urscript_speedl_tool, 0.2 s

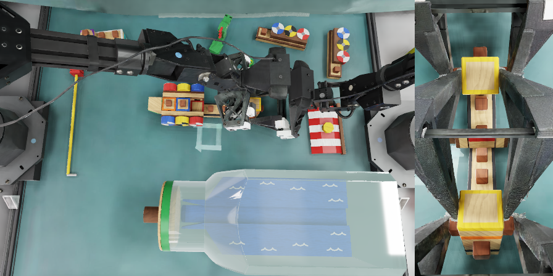R 112 636 206, -87 48 3, 2 -1 100, 52. L 103 602 206, 52 85 -2, -3 0 -100, 30. Camera 667, 1 98 21, 100 -1 0

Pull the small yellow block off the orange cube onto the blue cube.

speedl(in_tool([-0.006, 0.000, 0.000, 0.00, 0.00, 0.00]), a=5) # right
rq_move(211) # right
speedl(in_tool([0.053, -0.008, -0.043, 0.00, 0.00, 0.00]), a=5) # left
rq_move(255) # left
